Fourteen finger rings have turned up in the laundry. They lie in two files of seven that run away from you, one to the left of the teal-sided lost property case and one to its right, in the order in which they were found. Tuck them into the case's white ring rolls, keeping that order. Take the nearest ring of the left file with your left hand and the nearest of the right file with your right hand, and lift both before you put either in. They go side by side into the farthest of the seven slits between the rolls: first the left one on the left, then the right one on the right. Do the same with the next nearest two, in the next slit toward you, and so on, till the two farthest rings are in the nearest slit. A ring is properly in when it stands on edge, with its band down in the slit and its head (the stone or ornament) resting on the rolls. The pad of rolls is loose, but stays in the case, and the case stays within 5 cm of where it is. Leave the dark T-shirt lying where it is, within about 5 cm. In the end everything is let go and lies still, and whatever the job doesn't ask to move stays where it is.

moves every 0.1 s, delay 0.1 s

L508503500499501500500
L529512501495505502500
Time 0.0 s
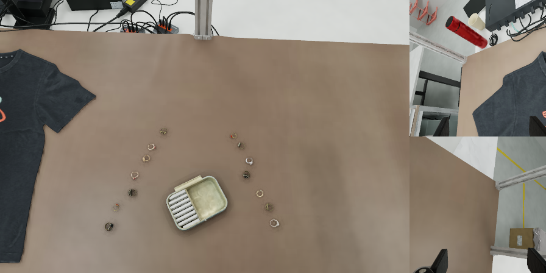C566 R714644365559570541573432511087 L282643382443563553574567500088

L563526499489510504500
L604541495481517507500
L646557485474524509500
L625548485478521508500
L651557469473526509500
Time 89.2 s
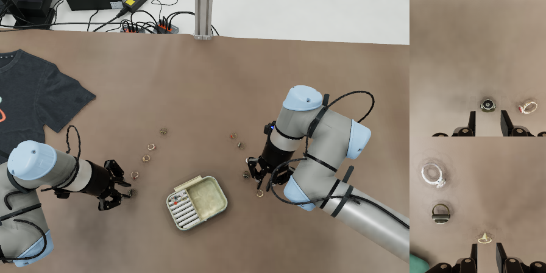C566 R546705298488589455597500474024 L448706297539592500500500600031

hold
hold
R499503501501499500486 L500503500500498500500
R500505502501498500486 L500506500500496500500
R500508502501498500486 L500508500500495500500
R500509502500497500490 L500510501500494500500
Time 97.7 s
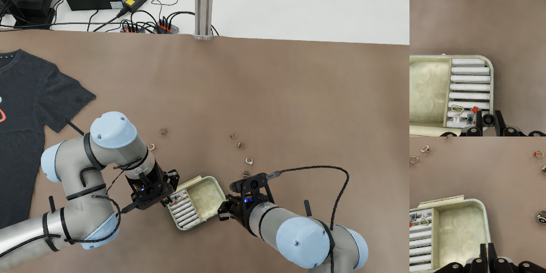C566 R519693288470585543592514536006 L479698287528591469415509448018

R493502498511496499494 L509500498481495498490
R493501498510497499494 L508500498481497497490
R494501498509497499494 L508500499482499496490
R495501498508497499494 L507499499484499496490
R495501498508497499494 L507499499485501496490
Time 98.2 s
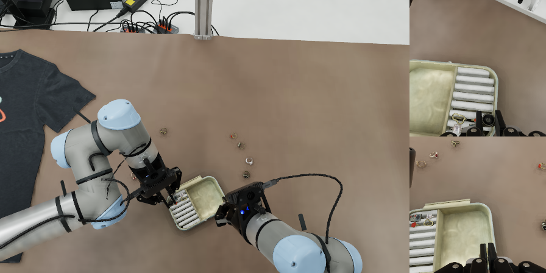C566 R517693288469580551591509541006 L481698286532582453417501444018

R496501498507498500494 L506499500487502496490
R496501499507498500494 L506499500488502496490
R496501499506498500494 L505499500490503495490
R497501499506498499494 L505499500491503495490
R497502499505498499494 L505499500491503495490
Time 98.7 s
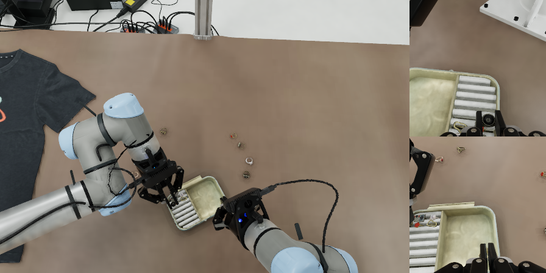C566 R515693287468577556590506544006 L483698285535574442416497446018

R497501499504499499494 L504499501493502496490
R497501499504499499494 L504499501494503496490
R497501499504499500494 L503499501494503496490
R496501499505499500494 L504500500494504495490
R496501500505499500494 L504500500494504494490
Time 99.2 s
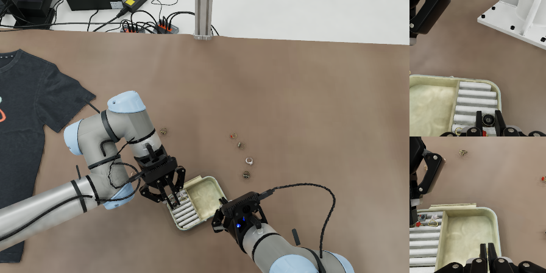C566 R514693287468574559589503545006 L484698285536568436414497449018

R496501500505499500494 L504500500494504494490
R496500500505498499494 L504499500494505494490
R496500499505498499494 L504499500494504494490
R497500499504499499494 L503499501496503495490
R498500499 L502499501497502497490
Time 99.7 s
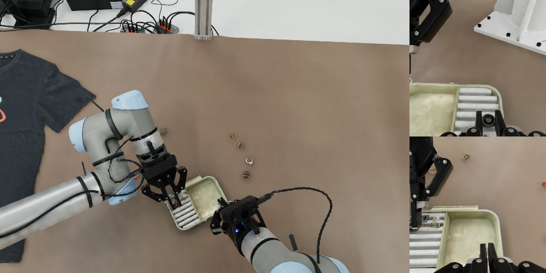C566 R513694286467571562589500546006 L485699284537561430412499453018

L502499502
L501499502
L501499502
L500499502
hold
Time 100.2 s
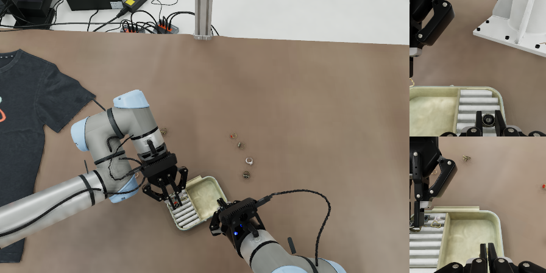C566 R513693286468571563589499546006 L485699285537560429411499454018

hold
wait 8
L500502499
L500503499
L500504500
L500504500
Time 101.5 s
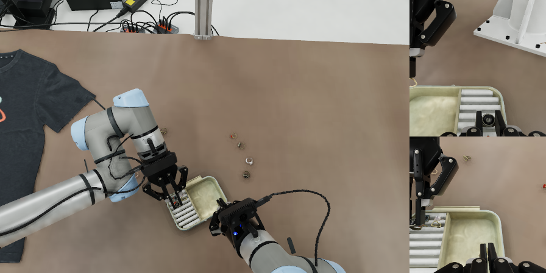C566 R513694286467571563589499547006 L485699285537560429412500453018

L500504499
L501504499500501500490
L502503499
L502503500
L502503500
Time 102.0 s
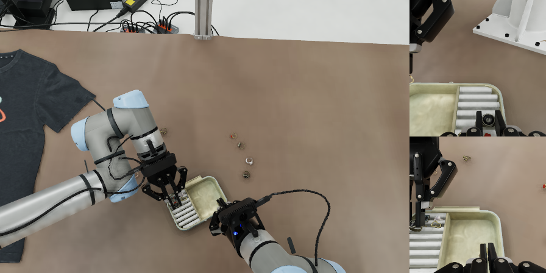C566 R513694286467571563589499546006 L485700285537560429411499454018

L502503500
L502503500
L502503499
L502503499
L502503499
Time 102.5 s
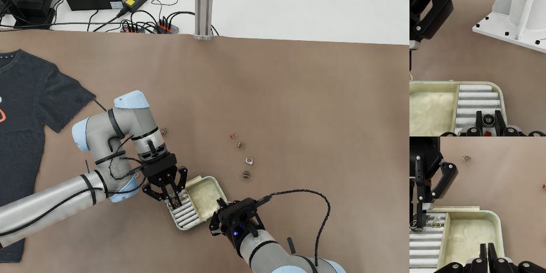C566 R513694286468571563589499546006 L485701285536560429411499454018

L502503499
L502503499
L502503499
L502503499
L502503500
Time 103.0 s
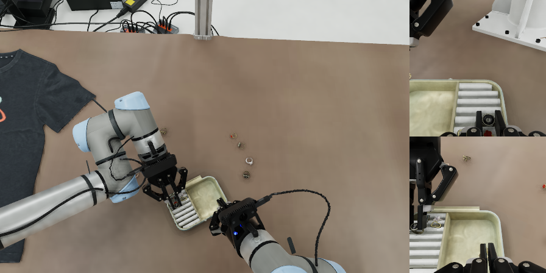C566 R513694286468571563589499546006 L485702285536560429411499454018

L502502500
L502502500
L502501499
L502500499
L502500499
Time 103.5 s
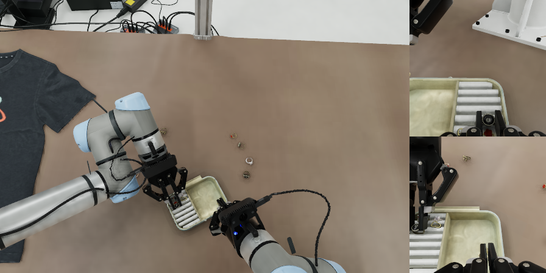C566 R513694286468571563589499546006 L485703285536560429411499454018

L502499499
L502499499
hold
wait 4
R497498501 L500500500500500500514
R494496501 L500500500500500500506
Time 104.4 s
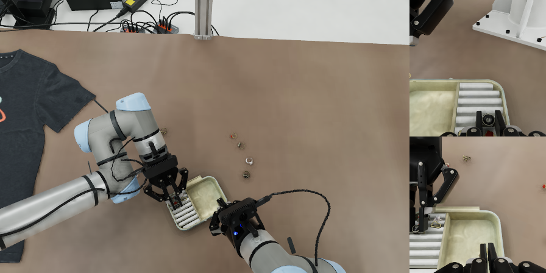C566 R513694286468571563589499546006 L485703285536560429411499454018

R490492501 L500500501500500500506
R485489501 L500500501500500500506
R487489501 L500500501500500500506
R487491501 L498494501500500500495
R489492501 L497489502
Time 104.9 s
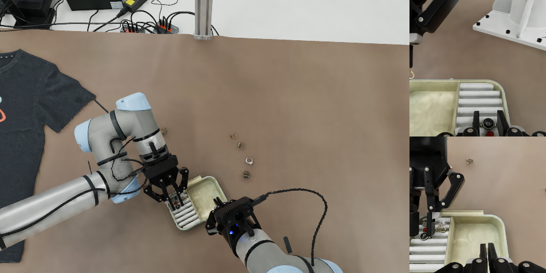C566 R510691287468571563589499546006 L485703285536560429411499454023

R490494501 L496484502
R492495500 L491483505500499502500
R493496500 L488483507500497504500
R494497500 L485483508499496505500
R494498500 L484484509499494506500
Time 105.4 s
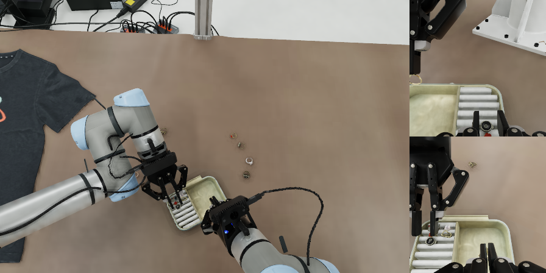C566 R508690287468571563589499546006 L484698286536561429412498453023

R494499500 L483484510499494507500
R495499500 L482484510499494508500
R496500500 L484486509499495507500
R495501500 L484487510499493508500
R495501500 L483488510499492509500
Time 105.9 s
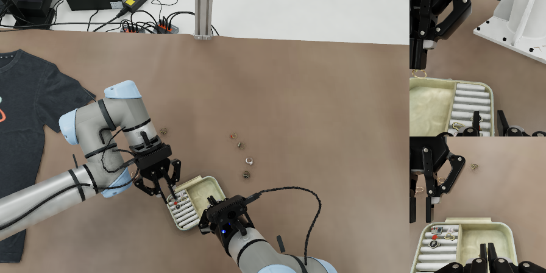C566 R506689287467571563589499546006 L480693288536562430415491449023

R494501500 L482488511498490511500
R494501500 L482488510498490511500
R492502500 L481490511498487514500
R490503500 L481492511498485517500
R489504500 L480495512497482520500
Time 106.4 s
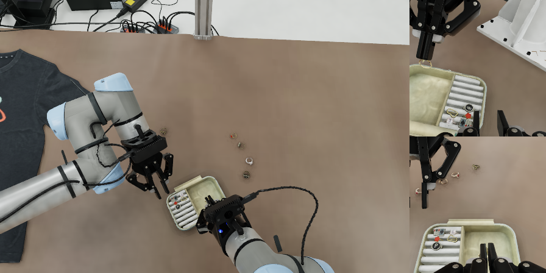C566 R505689287467571563589499546006 L475689291535565433422480440023

R488505500 L479498513497480521500
R488506500 L478502513497479522500
R488507500 L478505513497478522500
R488507500 L479508513497477522500
R488507500 L479510512497477522500
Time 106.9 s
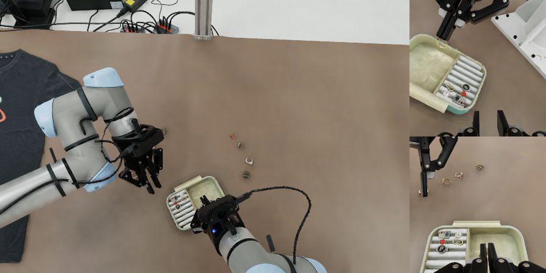C566 R501691287468571563589499546006 L469689295534571438443463427023

R488507500 L480512512497476521500
R488507499 L481513511497476521500
R488507499 L481514511497475521500
R487507500 L481514511497475520500
R487507500 L481514512497475520500
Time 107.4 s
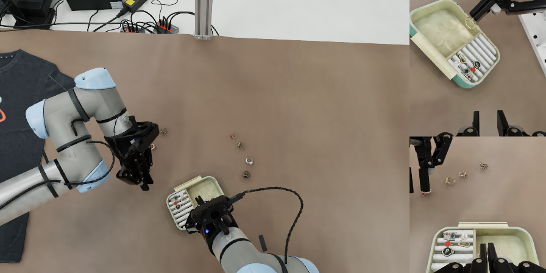C566 R498693287468571563589499546006 L464693298532576444472451418023

R488507500 L481514512497475519500
R490506500 L485511509498481515500
R491506500 L486510509498482513500
R492505500 L487510508499483512500
R492505500 L488509508499484511500
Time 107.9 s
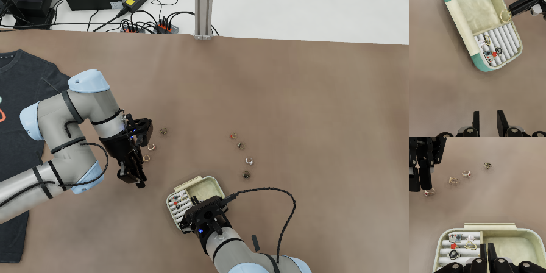C566 R495694288468571563589499546006 L460697300531580448499446416023

R492505499 L488509507499484511500
R493504499 L488508507499484511500
R493504499 L488508507499485510500
R494504499 L489507506499486509500
R494504500 L490507506499487508500
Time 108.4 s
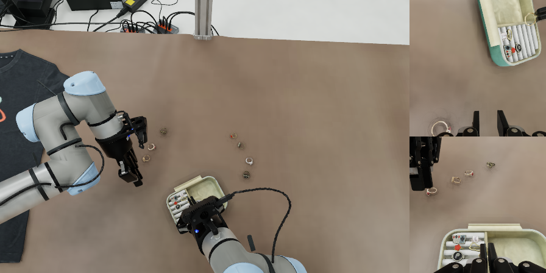C566 R493695287468571563589499546006 L457699302530583452519446418023

R494503500 L491506505499488507500
R495503500 L492505505499489507500
R495503500 L492505505500490506500
R495503500 L492505505500491506500
R496503499 L493504504500492505500
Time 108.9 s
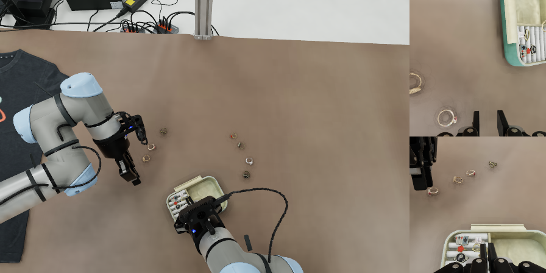C566 R492696288468571563589499546006 L455701303529584455532447421023

R496502499 L494504504500494504500
R497502499 L494503503500494503500
R497502499 L495503503500495503500
R497502499 L495503503500495503500
R497502500 L495503503500495503500
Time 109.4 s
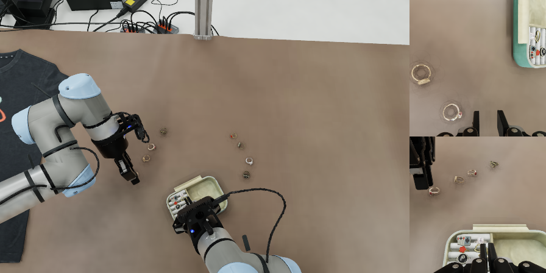C566 R491697288468571563589499546006 L454702304529585456538448424023

R497502500 L495503503500495503500
R497502500 L495503503500495503500
R497502500 L495503503500495503500
R497502500 L495502502500495503500
R497502499 L495502502500495503500
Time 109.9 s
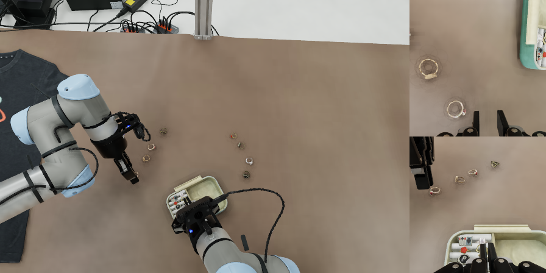C566 R490697288468571563589499546006 L453703305528586458544449426023

R497502499 L495502502499494503500
R497502499 L495503502499494503500
R497501499 L496502502500495502500
R498501500 L496502502500497502500
L496502502
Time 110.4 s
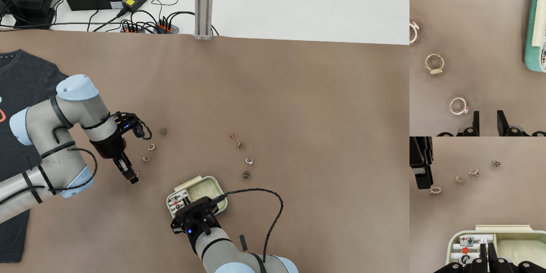C566 R490697288468571563589499546006 L452703305528587459549450429023

L497501502
L497501501
L498501501
L498500501
hold
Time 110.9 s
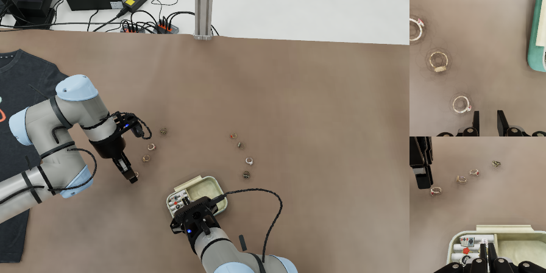C566 R489697288468571563589499546006 L451703306528587459550451429023

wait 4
R500501499
R500502499
R500503499
R500504499499500501494
R500504500
R500504500
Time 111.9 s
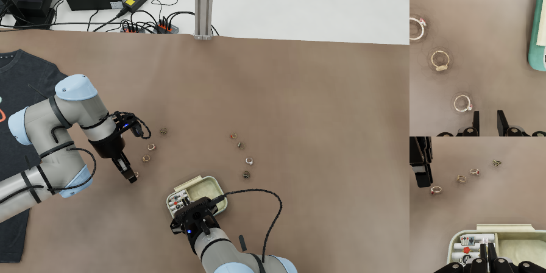C566 R489698287467571563589500546006 L451703306528587459550451429023

R501504500
R501504501
R501504501
R501504501
R501504501
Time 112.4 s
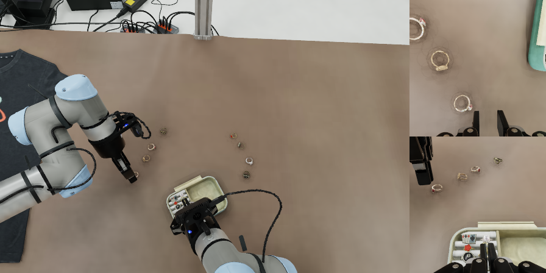C566 R489699287467571562588501547006 L451703306528587459550451429023

R500504501
R500503501
R500503501
R500503501
R500503501
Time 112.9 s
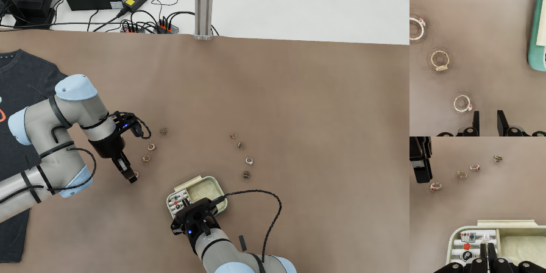C566 R489700287467571562588501547006 L451703306528587459550451429023

R500504501
R501504501
R501503501
R501503501
R500503501
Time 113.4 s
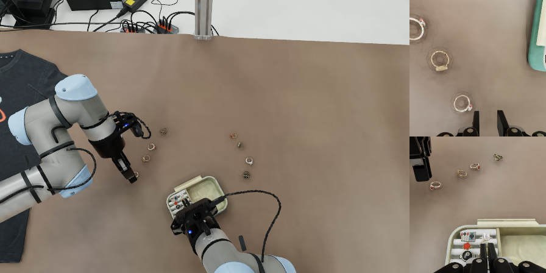C566 R489701287467571562589501547006 L451703306528587459550451429023

R500504501
R500504501
R500504501
R500503501
R500502501
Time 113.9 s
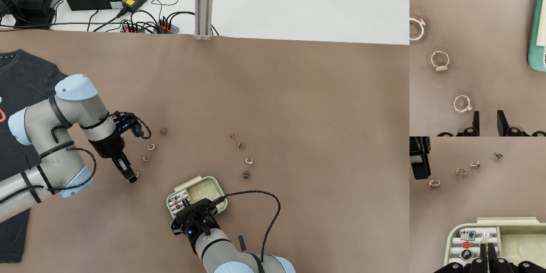C566 R489703287467571562589501547006 L451703306528587459550451429023

hold
hold
hold
hold
R500499500500500500514 L500501500504505498500
R500499500500500500506 L500501500508510497500
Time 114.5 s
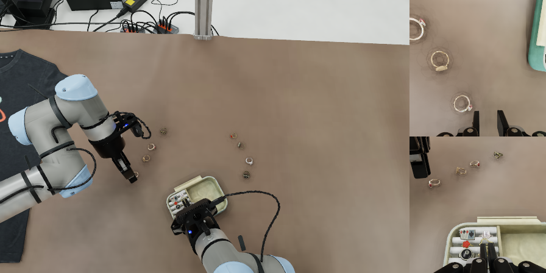C566 R489703287467571562589501547006 L451703306528587459550451429023

R500499500500500500506 L500501500512515496500
R500499500500499500506 L499501500515518495500
R501494501 L499501500515519495500
R502488501 L499501500515519496500
R503486501 L499501501513516497500
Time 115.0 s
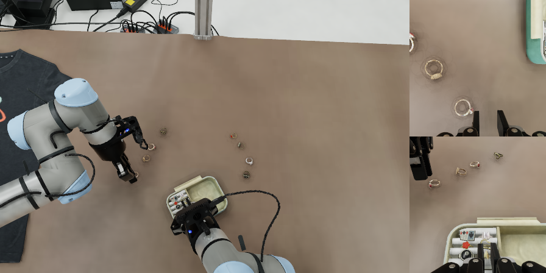C566 R489702288466571562588501547011 L451704306526591467535459416024

R507485502501498497519 L499501500510513498500
R510484504502497495519 L499501500508511498500
R513484505502495493519 L499501500507509499500
R515484506502494492519 L499501500507508499500
R516484507502493491509 L498501500506508499500
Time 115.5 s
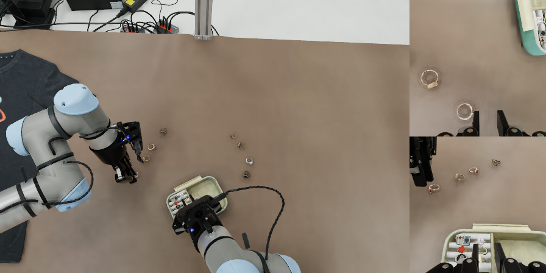C566 R492697289468571562587496550031 L451704306524593473523467408024

R515485506502494492500 L498500500506507499500
R516486507502494492500 L498500500505507499500
R516486507502494492500 L499500500505507499500
R517486507502493492500 L499500500505507499500
R518486508502493492500 L499501500505507499500
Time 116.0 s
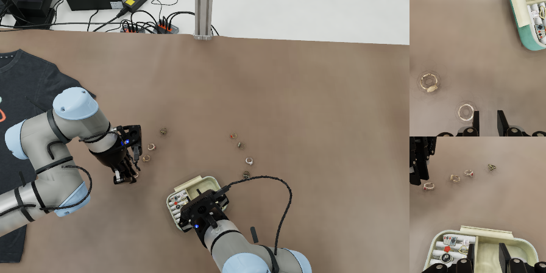C566 R496693291470572562583488555031 L451704306523595477516473405024

R518485508502493492500 L499501500505507499500
R518485508502493492500 L499501500505507500500
R515488506502494493500 L499500500504506500500
R516488507502492490500 L499500500506509500500
R517489507503489486500 L499501500508512500500
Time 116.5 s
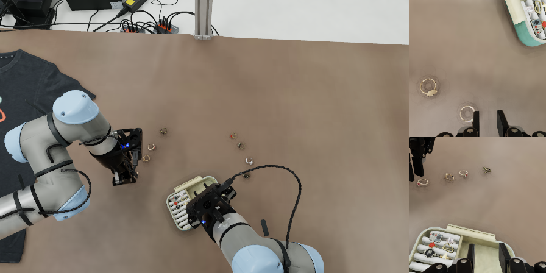C566 R501688293471573561577480560031 L451704306522596480509478403024

R515490506503489486500 L499501500509512499500
R516492507504486483500 L499501500511515500500
R517494507504483480500 L498501500512517500500
R519497508504481478500 L499501501513520500500
R520499508504479476500 L498501501514522501500
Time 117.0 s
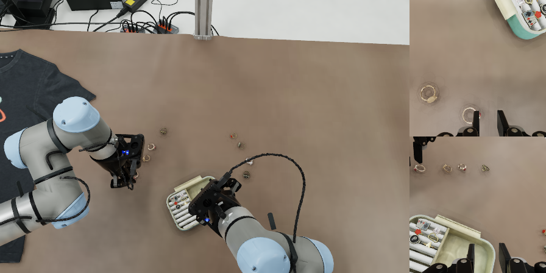C566 R506686296475576561563465569031 L451704306519597487494488401024

R520502508504478475500 L498501501515523501500
R520505508504478475500 L498501501515523502500
R519508508504477475500 L499501500515523502500
R518510508503477475500 L499500500515523503500
R518512507503477475500 L499500500514523504500
